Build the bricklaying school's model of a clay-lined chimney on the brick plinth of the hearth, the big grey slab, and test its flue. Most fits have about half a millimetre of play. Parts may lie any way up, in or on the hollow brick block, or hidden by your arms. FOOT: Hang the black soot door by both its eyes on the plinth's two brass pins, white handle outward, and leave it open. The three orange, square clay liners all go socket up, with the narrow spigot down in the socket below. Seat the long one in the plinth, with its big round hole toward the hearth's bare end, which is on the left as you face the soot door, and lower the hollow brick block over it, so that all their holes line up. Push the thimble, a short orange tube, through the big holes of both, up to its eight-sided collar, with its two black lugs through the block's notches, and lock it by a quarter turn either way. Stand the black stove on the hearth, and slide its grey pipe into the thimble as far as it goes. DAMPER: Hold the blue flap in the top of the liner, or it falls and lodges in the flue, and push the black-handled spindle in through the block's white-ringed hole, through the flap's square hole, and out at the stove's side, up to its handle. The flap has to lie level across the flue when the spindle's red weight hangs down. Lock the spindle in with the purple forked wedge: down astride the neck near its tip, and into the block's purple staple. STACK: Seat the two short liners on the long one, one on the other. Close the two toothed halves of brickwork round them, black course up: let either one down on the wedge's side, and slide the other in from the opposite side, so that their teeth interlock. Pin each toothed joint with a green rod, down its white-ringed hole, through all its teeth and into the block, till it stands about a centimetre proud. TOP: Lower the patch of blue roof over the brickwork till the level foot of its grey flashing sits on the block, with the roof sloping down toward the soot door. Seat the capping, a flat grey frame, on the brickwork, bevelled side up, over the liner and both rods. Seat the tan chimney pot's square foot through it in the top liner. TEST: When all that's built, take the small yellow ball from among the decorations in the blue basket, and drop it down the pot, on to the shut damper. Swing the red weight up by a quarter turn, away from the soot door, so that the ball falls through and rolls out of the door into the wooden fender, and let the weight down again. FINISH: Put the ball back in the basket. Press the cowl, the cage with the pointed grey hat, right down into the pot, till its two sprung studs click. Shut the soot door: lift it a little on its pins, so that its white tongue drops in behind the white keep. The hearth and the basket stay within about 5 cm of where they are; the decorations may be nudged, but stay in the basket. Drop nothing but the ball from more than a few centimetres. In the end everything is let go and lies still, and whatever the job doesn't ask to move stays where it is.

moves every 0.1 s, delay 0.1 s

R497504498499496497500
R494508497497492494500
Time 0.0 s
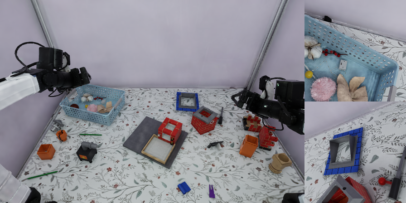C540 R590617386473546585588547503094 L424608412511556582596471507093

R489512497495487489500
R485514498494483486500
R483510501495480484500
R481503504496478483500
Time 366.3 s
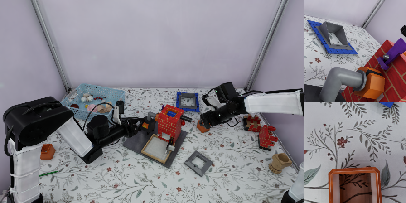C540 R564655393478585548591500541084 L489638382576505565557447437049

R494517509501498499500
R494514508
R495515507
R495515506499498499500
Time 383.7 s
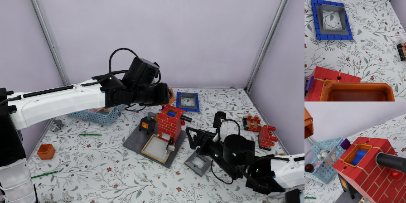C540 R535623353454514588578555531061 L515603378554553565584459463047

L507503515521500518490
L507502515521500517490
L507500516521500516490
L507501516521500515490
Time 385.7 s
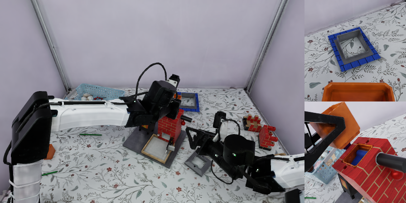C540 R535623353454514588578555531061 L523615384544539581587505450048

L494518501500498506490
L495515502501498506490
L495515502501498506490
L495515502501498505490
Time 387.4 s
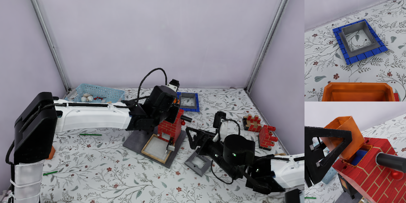C540 R535623353454514588578555531061 L521620384541541582587509452048

L501514500499500501490
L501514500
L501514500498501502490
L503510499
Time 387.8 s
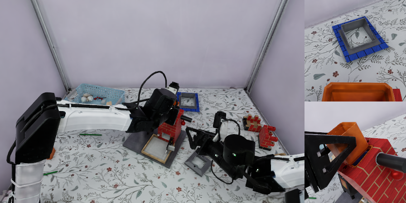C540 R535623353454514588578555531061 L521623384540541582587510452048

L507507498499502500490
L509506498
L511506497
L509506498
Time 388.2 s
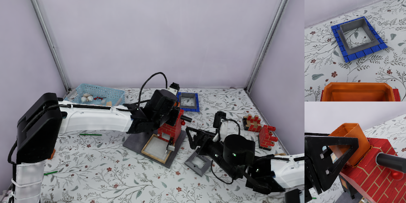C540 R535623353454514588578555532061 L522624384541541582587509452048

L507505499
L505504499498502499490
L505505499498502498490
L504505499499502497490
L504505499499502496490
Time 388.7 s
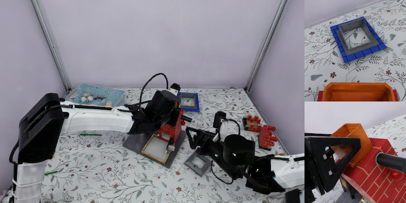C540 R535623353454514588578555532061 L523624384541540582587509452048

L503506499499502495490
L503506498499502495490
L501506498499502495490
L500506498499502495490
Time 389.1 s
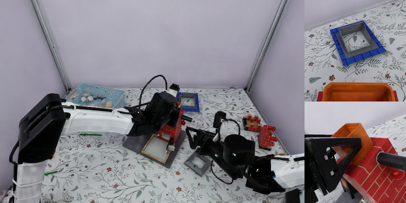C540 R535623353454514588578555532061 L523624384542537583588507453048

L499506498498501495490
L499506498498502495490
L497507498498501496490
L496508499497501497490
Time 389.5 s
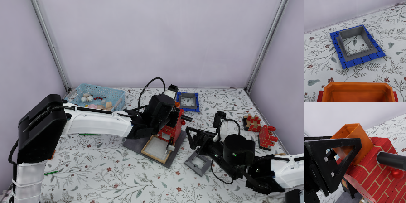C540 R535623353454514588578555532061 L522624384543533584588505453048

L497508499497501498490
L498508500497501500490
L498508500496502500490
L498508500496502500490
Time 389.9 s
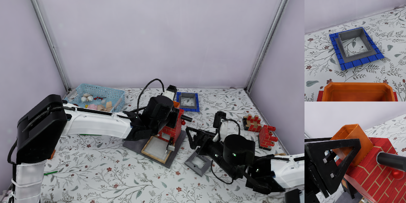C540 R535623353454514588578555532061 L522624384544532584588503453048

L498508499496502500490
L498508500496501500490
L498507500497501501490
L498507500497501501490
L498507500497501501490
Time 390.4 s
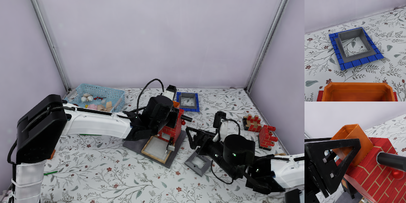C540 R535623353454514588578555532061 L522624384544532584588502453048

L498507499497501501490
L498507499498501502490
L499507499
L499507499
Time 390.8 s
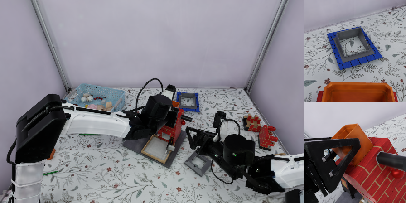C540 R535623353454514588578555532061 L522624384545532583588500452048

L499507499
L499504499499500501517
L500501499500500501517
L500501500500500500514
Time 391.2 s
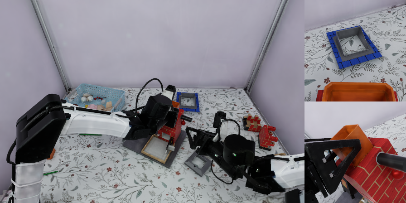C540 R535623353454514588578555531061 L522626383545535582587501451056

L503488503503499497500
L502484501504498496500
L499483498504497496500
L495482491503497497500
L491481484503497498500
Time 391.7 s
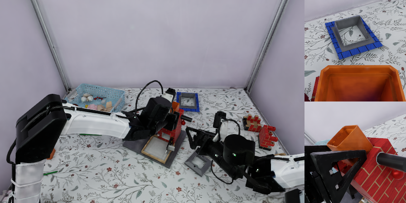C540 R535623353454514588578555531061 L521629383545538581587502450063

L485479477501497499500
L482477474500497501500
L480473477499497501500
L479467482499497501500
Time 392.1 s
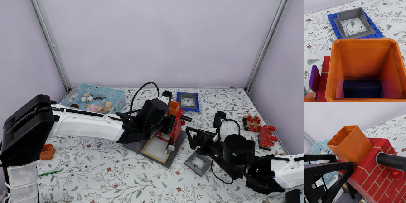C540 R535623353454514588578555531061 L516629377544542579587502450063

L476460490499495500500
L475452494499495499500
L472448495498494499507
L470445497497494499507
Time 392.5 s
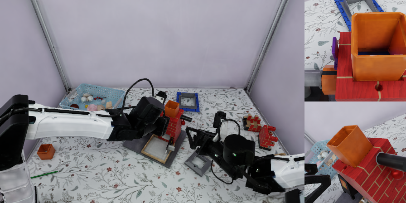C540 R535623353454514588578555531061 L508626371539551576587505452064

L468440498497494498506
L467439496496495497500
L472446497498495497500
L472448496498496497500
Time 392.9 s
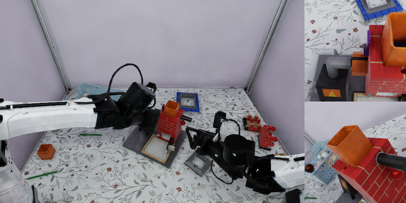C540 R535623353454514588578555531061 L497617370533560573590504456071

L470451495497496498500
L469451495497496497500
L466447495498496496505
L464447494498496496505
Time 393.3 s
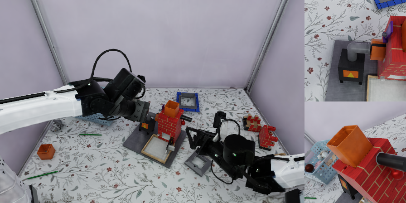C540 R535623353454514588578555531061 L487610368528568568591503459072

L464450494498496497500
L462453495497496497500
L461458494497497497500
L461461494497497497500
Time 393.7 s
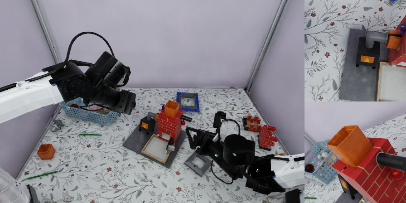C540 R535623353454514588578555531061 L475602366525574563593500463076

L459464494498498497505
L459465494499498497505
L462469495500499497500
L462473496500500498500
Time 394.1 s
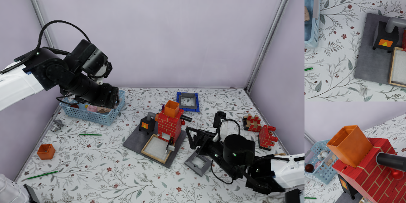C540 R535623353454514588578555531061 L461598364521580556595496470080

L462477498501501499500
L464480499502502499500
L464485500503502500500
L464490501503503500500
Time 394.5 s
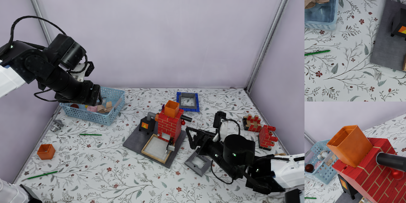C540 R535623353454514588578555531061 L447597363518585550597494476080

L466496502502503501500
L466503503502503503505
L467506504502503503505
L467508504502503504500
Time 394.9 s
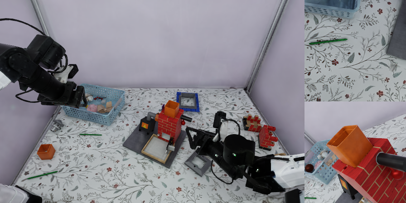C540 R535623353454514588578555531061 L434600362515588545598493481083

L467508506503502504500
L468510507504503504500
L470511508504503504500
L479504510507504504500
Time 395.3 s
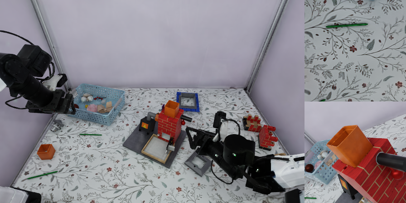C540 R535623353454514588578555531061 L422608360511592538599494487085

L484500513509505504500
L487498515510505504500
L486498516510504503500
L487497517510504504500
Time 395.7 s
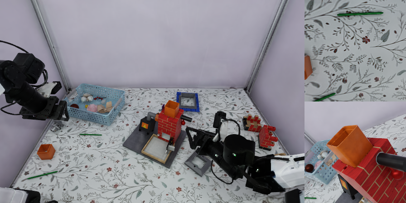C540 R535623353454514588578555531061 L416614358509594534599495488085

L490495517510504503500
L492493517510504504500
L492492517510504503500
L493492516510504504500
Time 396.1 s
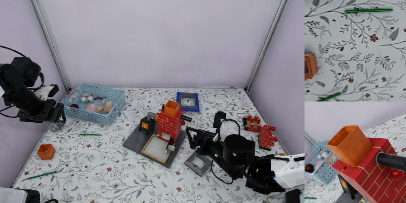C540 R535623353454514588578555531061 L413617359508594533599495489085

L492493516510504504500
L492494516509504504500
L494491516510504504500
L496489516510504503500
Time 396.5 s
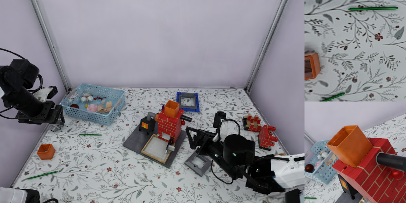C540 R535623353454514588578555531061 L411618359507594532599496490085

L498488516510504503500
L499488516510504503500
L498488516510504503500
L498488516510504503500
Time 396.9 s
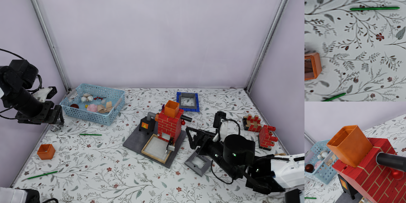C540 R535623353454514588578555531061 L410619359508594532599496489085

L499489514509503503500
L499490511508502503500
L498492507506501502500
L498494504503500502500
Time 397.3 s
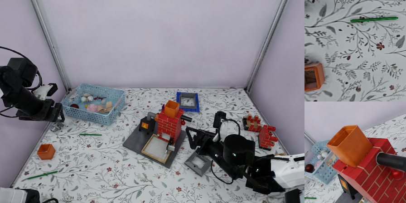C540 R535623353454514588578555531061 L410617362508592538599498486085

L499497502
hold
hold
L490510500498498501500
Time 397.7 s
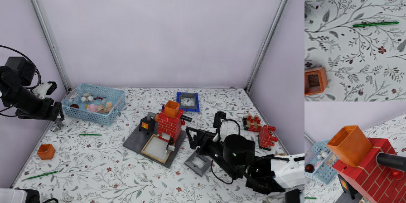C540 R535623353454514588578555531061 L410616363507591540599499486085

L480523499496497501500
L472534498494496502500
L476533497493497502500
L478535497493498502500
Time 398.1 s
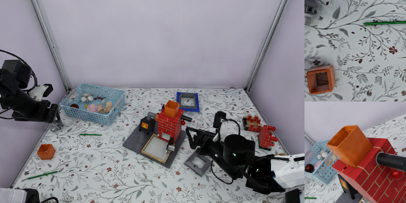C540 R535623353454514588578555531061 L404620362503592539600501490085

L478537498494498502500
L473544496492496502500
L472547494491496502500
L473546494491497501500
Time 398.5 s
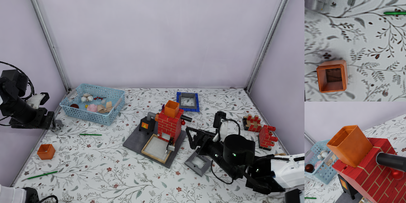C540 R535623353454514588578555531061 L397629362500594534600502494085

L477542493492497501500
L480541491492497500500
L484541488491497500500
L488536486491497499500
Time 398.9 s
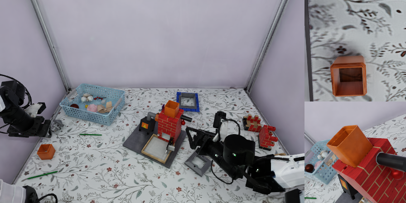C540 R535623353454514588578555531061 L389640361497596527600503498085

L492530485491498498500
L496520488494499498500
L499514490495499498500
R498506498496499498500 L501512491496500498500
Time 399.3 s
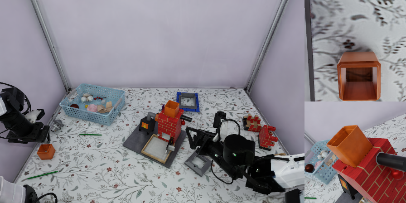C540 R535623353454514588578555531061 L386646359497597522600503501085

R496513496492497496500 L502511491496500498500
R491511495486494497500 L502511490496500498500
R487504495483492499500 L502512490495499498500
R481486497481491504500 L502510491495499498500
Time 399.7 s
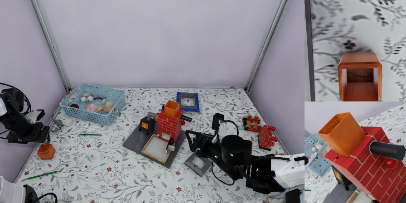C540 R535626353454522586579554529061 L386647359497598522600503500085

R478476497479490508500 L502506494497500499500
R475471496477489509506 L501503496
R474470495475488510506 L501501497
R481483493480490506500 L501499498
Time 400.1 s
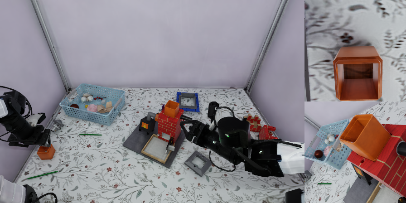C540 R529616354445530578571566525065 L387650357498598519600502500085

R481483492479490506500 L501498499
R479484493478489506500 L501498499
R482485494482491505500
R479480496481491508500
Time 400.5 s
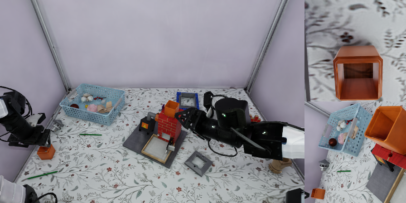C540 R523608355437536569563576518066 L387650357498598518600502500085

R477483494479490507500
R472479498476489509506
R470474499476488511506
R471477497475487511505
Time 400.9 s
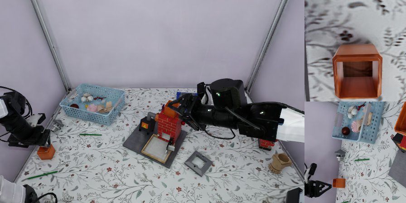C540 R517600357429541558555583509070 L387650357498598518600502500085

R471481495474486511500
R471483494474486511500
R471484494474486511500
R472486494474486512500
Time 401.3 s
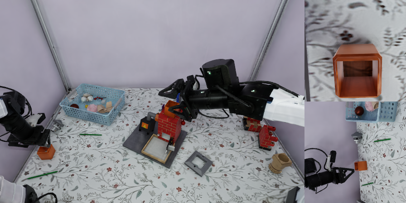C540 R509593360420542542544590495073 L387649357498598518600502500085

R472486495475486512500
R480490493481489509500
R481491493482489508500
R483492494484490508500
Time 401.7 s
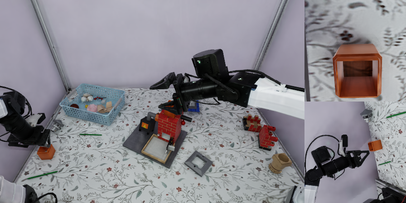C540 R502591361413541527536591480073 L387649357498598518600502500085

R484490497485491508500
R486494499487492506500
R488494499490493506500
R489492500493494506500
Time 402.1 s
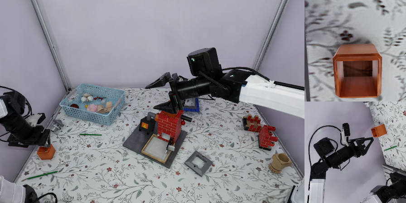C540 R498591362410539517533589470073 L387649357498598518600502500085

R491492500494495505500
R491491502496496505500
R491491504497496504500
R493491502498497504500
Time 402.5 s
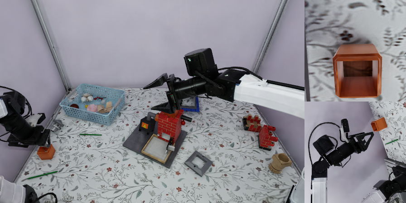C540 R496593363409539513532588465073 L387649357498598518600502500085

R495491501499497503500
R496490499500497503500
R496490498500497503500
R496490498500497503500
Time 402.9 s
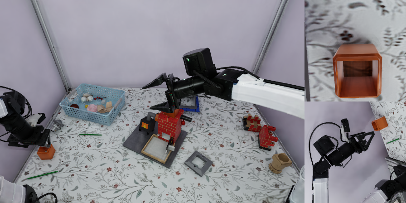C540 R495593364408538512532587463073 L387649357498598518600502500085

R496490498500497503500
R497491499501498503500
R498494499
R499498500
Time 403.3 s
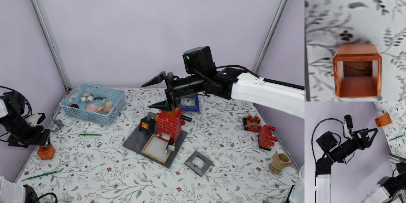C540 R495591364407536510531588464073 L387649357498598518600502500085

hold
hold
hold
hold
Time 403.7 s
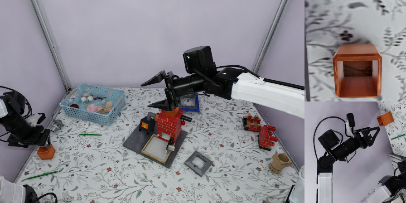C540 R494590364407535510530589465073 L387649357498598518600502500085

hold
L498502508503498500500
L496505515506496501500
R501502500 L497514518506496501500
L499524517505496500500
L500534511501497499500
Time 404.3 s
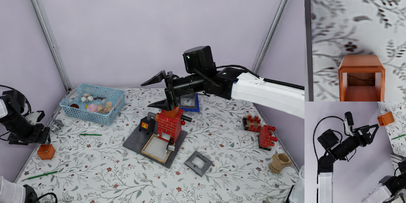C540 R494590364407535510530589465073 L386649360496597523600504502085

L501537507
L501528506
L501524504
L502521501500499500500
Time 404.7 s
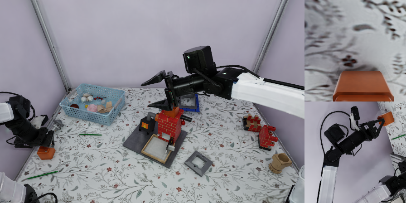C540 R494590364407535510530589465073 L386657362496597523600503504085

L503522498
L503521497497499499500
L503519497497499499500
L503517496497499498500
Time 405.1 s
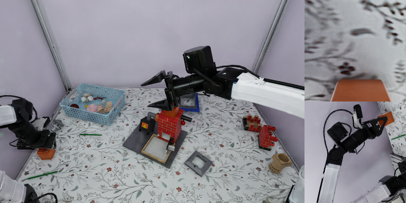C540 R494590364407535510530589465073 L386661363496597523600503503085

L504517493496499498500
L505518491496499498500
L504517491496499498500
L504514492496499498500
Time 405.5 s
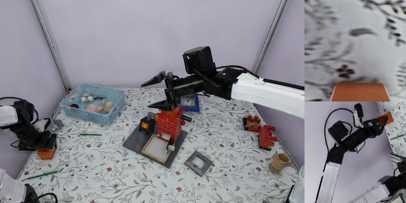C540 R494591364407535510530589465073 L386663362497598522600502503085

L503511494497499499500
L503510495
L502510495
L503509495
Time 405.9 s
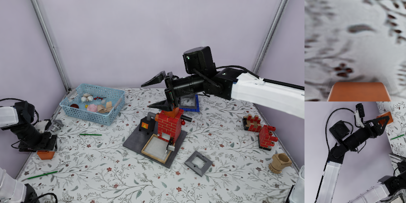C540 R494591364407535510530589465073 L387664362497598521600502503085

L502509495
L502505497
L501502499
hold
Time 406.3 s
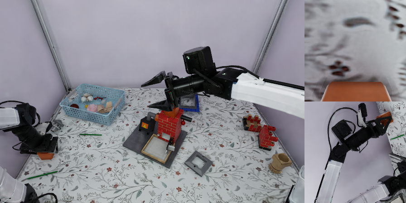C540 R494591364407535510530589465073 L387666361498598519600501504085

hold
L500500499500500500460
L500500499500500500460
L500500499500500500465
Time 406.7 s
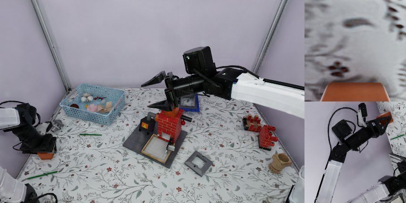C540 R494591364407535510530589465073 L387666361498598519600501504059

L500500500500500500487
L500500500500500500487
L500500500500500500487
L501498496498500499490
L502496492496500499490
L501489493497499500490
L499482495497498501490
